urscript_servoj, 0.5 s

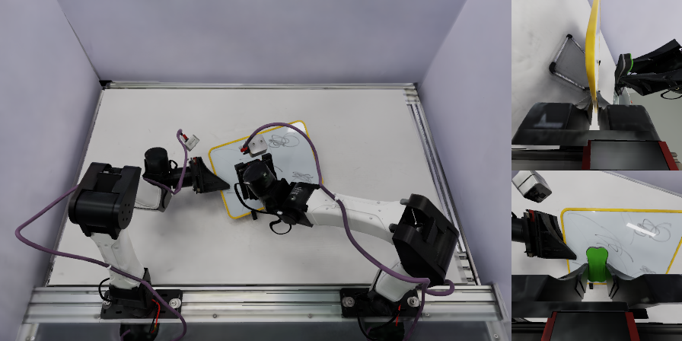R joints 57 92 60 -3 30 18, 295 23 140, 80 33 -50, 39 -92 2, 32. L joints -7 108 34 54 68 -40, 308 100 82, 24 -96 -12, -48 -23 85, 5. Camera -166 18 951, 51 -1 -86, -1 -100 0
servoj([1.0021, 1.6002, 1.0443, -0.0582, 0.5255, 0.3228]) # right
rq_move(156) # right
servoj([-0.1249, 1.8848, 0.6002, 0.9471, 1.1805, -0.7009]) # left
rq_move(240) # left

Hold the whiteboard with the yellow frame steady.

servoj([0.8849, 1.8134, 1.3171, -0.0556, 0.4004, 0.2413]) # right
rq_move(255) # right
servoj([-0.0021, 2.0463, 0.9414, 0.5956, 1.2615, -0.5281]) # left
rq_move(255) # left
